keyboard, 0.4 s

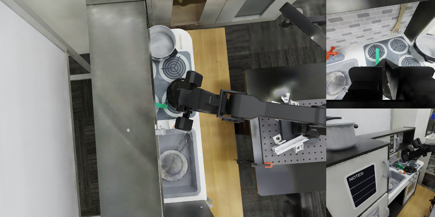R 31 817 81, -72 68 17, 22 0 97, 0. Camera 1002, 0 100 6, 100 0 0

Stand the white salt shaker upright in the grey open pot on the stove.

> d9 f10 s18 k16 e13 z13
